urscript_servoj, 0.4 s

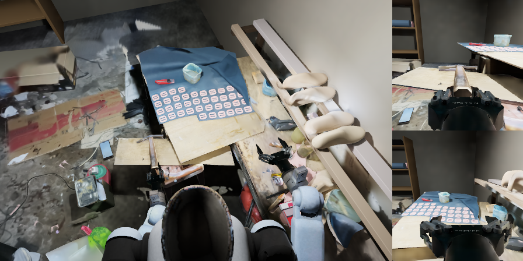R joints -95 64 72 135 38 -35 -25, 420 -329 236, 94 25 -25, 26 -97 1, 103. L joints 85 -76 -12 -102 -11 -6 -28, 447 210 -54, 96 13 -24, 14 -99 0, 40. Camera -25 4 1171, 48 -2 -88, -5 -100 0
servoj([-1.6505, 1.1205, 1.2502, 2.3601, 0.6685, -0.6075, -0.4278]) # right
rq_move(0) # right
servoj([1.4890, -1.3261, -0.2154, -1.7855, -0.1965, -0.1047, -0.4842]) # left
rq_move(156) # left

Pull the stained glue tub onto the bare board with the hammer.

servoj([1.5737, -1.1513, -0.3175, -1.8487, -0.3565, -0.1194, -0.2907]) # left
rq_move(255) # left
